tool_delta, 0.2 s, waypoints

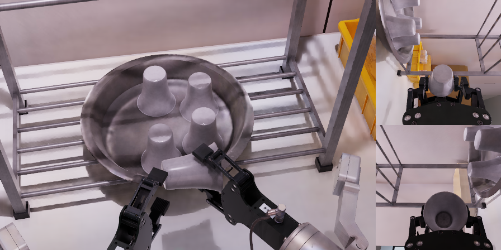R 23 598 413, -71 -1 71, 0 100 1, 57. L -38 598 377, 41 0 91, -1 -100 0, 58. Camera 782, 0 78 63, 100 0 0

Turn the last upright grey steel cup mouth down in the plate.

R500500500500500500459 L500500512500500500499
